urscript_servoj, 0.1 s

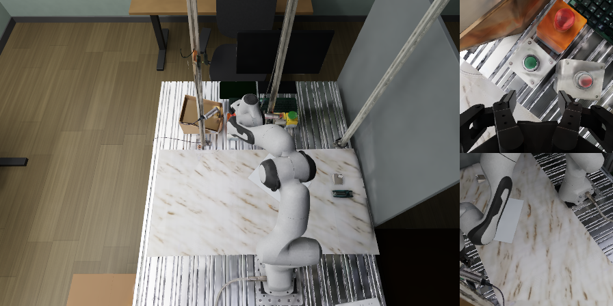R joints -1 38 16 -93 -8 138 -67, 709 173 143, 13 12 -98, 62 -78 -1, 55. Camera -189 232 1575, 46 0 -89, 0 -100 0
servoj([-0.0237, 0.6709, 0.2879, -1.6167, -0.1364, 2.4137, -1.1716])
rq_move(90)

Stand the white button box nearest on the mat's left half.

servoj([0.0082, 0.7193, 0.2827, -1.5374, -0.1520, 2.3881, -1.1549])
rq_move(89)
